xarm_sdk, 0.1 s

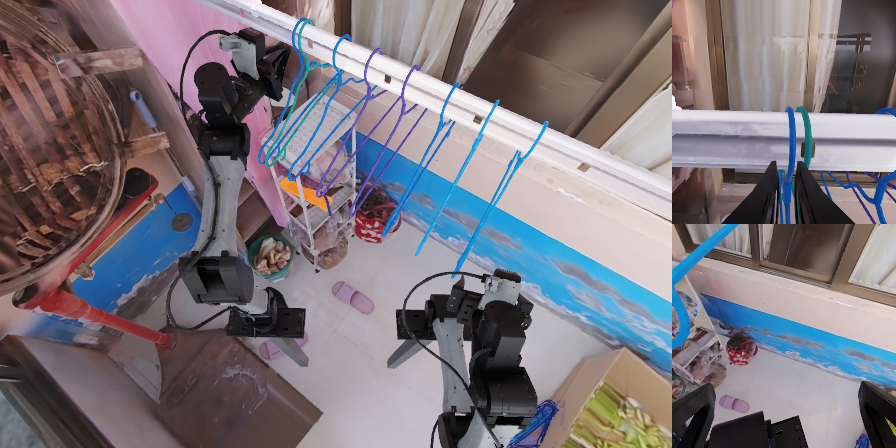R 25 -277 1312, 84 -28 -47, -27 -96 9, 98. L 433 147 1557, 83 -54 14, -55 -83 3, 14. Camera -199 15 2034, 45 3 -89, 2 -100 -2
right.set_servo_cartesian([25.1, -277.1, 1312.1, 168.6, -61.5, -5.7])
right.set_gripper_position(849)
left.set_servo_cartesian([432.9, 146.9, 1557.4, 10.7, -81.5, 135.8])
left.set_gripper_position(123)

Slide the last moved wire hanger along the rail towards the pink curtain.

right.set_gripper_position(850)
left.set_servo_cartesian([434.0, 145.1, 1561.5, 5.9, -81.1, 140.2])
left.set_gripper_position(118)
